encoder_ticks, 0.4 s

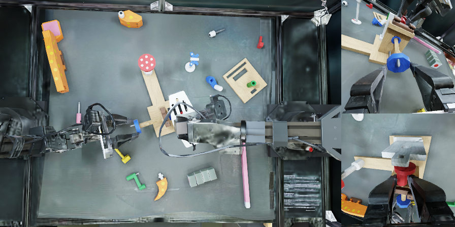R joints -1 10 10 -15 64 166, 48 -50 117, 23 9 -97, -91 -33 -24, 18. L joints -13 16 65 -26 -71 -25, 4 81 74, 21 -95 -22, -83 -29 47, 43. Camera 10 10 846, 5 -6 -100, 1 -100 6
2039,2166,2166,1882,2772,3941,18,1903,2232,2789,1747,1243,1760,43

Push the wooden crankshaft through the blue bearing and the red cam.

2038,2183,2197,1876,2733,3955,0,1903,2232,2789,1747,1243,1760,0
